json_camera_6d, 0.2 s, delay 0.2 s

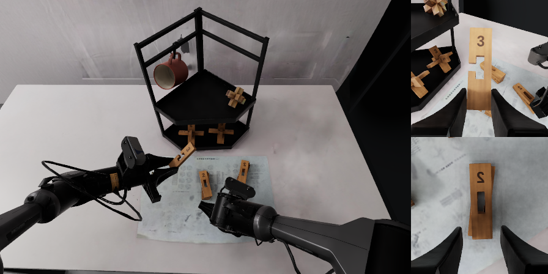R 69 236 654, 16 37 91, 87 38 -30, 41. L -90 75 599, 83 -14 54, 48 68 -55, 24. Camera 715, -1 -57 -82
{"right": {"position": [0.069, 0.236, 0.654], "rotation": [0.460, -0.846, 0.268, 0.874, 0.379, -0.304], "gripper": 0.041}, "left": {"position": [-0.090, 0.075, 0.599], "rotation": [0.293, -0.716, -0.633, 0.477, 0.684, -0.553], "gripper": 0.024}}

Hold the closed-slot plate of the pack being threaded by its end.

{"right": {"position": [0.070, 0.244, 0.666], "rotation": [0.453, -0.850, 0.270, 0.878, 0.373, -0.300], "gripper": 0.040}, "left": {"position": [-0.090, 0.075, 0.599], "rotation": [0.293, -0.716, -0.633, 0.477, 0.683, -0.553], "gripper": 0.012}}
